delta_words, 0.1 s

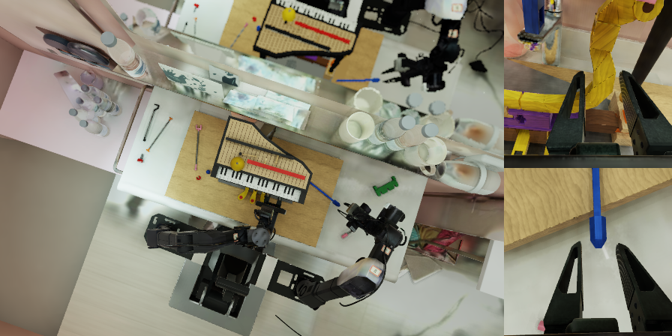R 350 1188 -82, -52 74 42, 63 0 78, 28. L 90 1097 -5, 30 2 95, 94 -20 -29, 28. Camera 1296, 0 100 6, 100 0 0

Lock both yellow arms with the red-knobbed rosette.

R right 0 tipaway 0 open 1 L left 4 up 10 near 3 ccw 1 tipright 1 open 1
